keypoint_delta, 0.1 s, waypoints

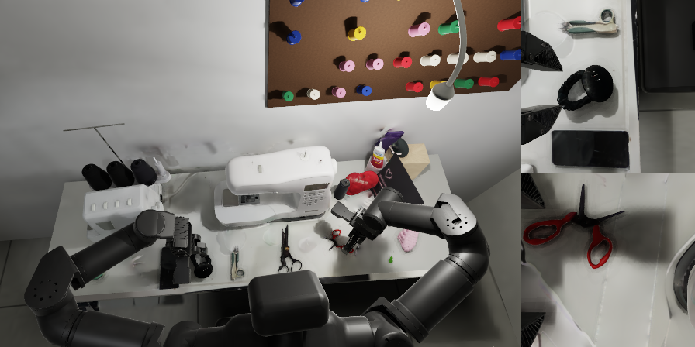R 356 1281 347, 0 100 0, 64 0 77, 108. L -233 1145 261, 0 100 0, -100 0 -4, 42. Camera 1293, 0 89 45, 100 1 0

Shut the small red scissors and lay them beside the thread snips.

R494500499507500495493501505 L501500500494500500503500501
